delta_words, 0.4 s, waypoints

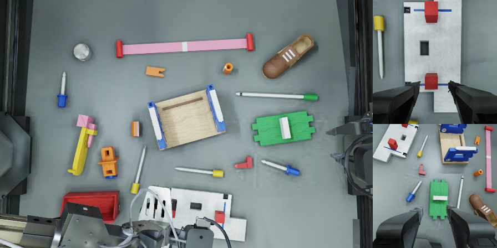R 269 535 1, -51 86 5, -18 -16 97, 35. L -43 653 -159, 25 97 -4, -11 -2 -99, 38. Camera 714, -1 100 7, 100 1 0

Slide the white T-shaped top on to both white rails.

R left 2 up 2 tipaway 0 close 1 L right 4 down 30 away 2 tipleft 1 open 1
